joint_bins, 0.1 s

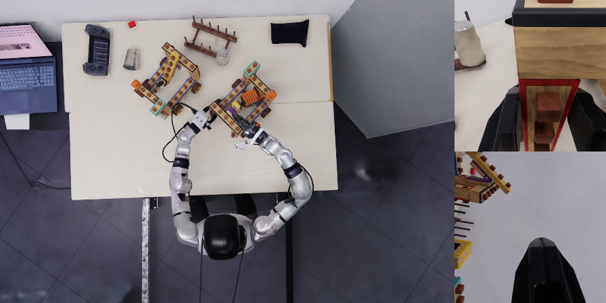R joints -88 -69 60 11 -5 -20 7, 415 -68 338, 70 72 -3, -13 17 98, 0. L joints -77 21 -44 67 -46 2 -36, 480 6 138, 63 -74 -24, -76 -65 1, 31. Camera 240 -24 1505, 5 -1 -100, -9 -100 0

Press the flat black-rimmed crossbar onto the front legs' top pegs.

131 131 124 130 146 142 131 0 128 128 128 128 128 128 128 0
